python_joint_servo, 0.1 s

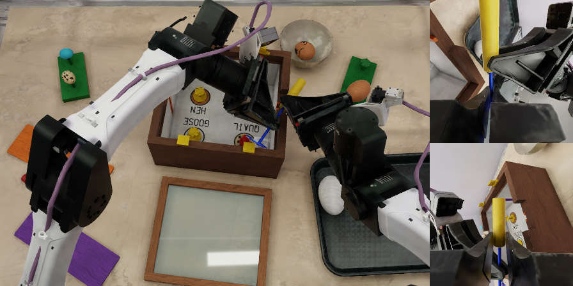R joints 24 75 35 20 9 77, 372 -139 171, 91 21 -36, -27 -36 -89, 18. L joints -34 133 120 -45 55 -27, 342 -103 170, -20 -85 -49, -28 -43 86, 4. Camera 0 2 855, 40 0 -92, -1 -100 0
right.servo_j([0.414, 1.306, 0.609, 0.340, 0.162, 1.336])
right.gripper.move(0.018)
left.servo_j([-0.598, 2.322, 2.096, -0.782, 0.958, -0.475])
left.gripper.move(0.004)

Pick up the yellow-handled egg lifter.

right.servo_j([0.414, 1.306, 0.609, 0.341, 0.161, 1.335])
right.gripper.move(0.036)
left.servo_j([-0.598, 2.322, 2.096, -0.782, 0.959, -0.473])
left.gripper.move(0.000)
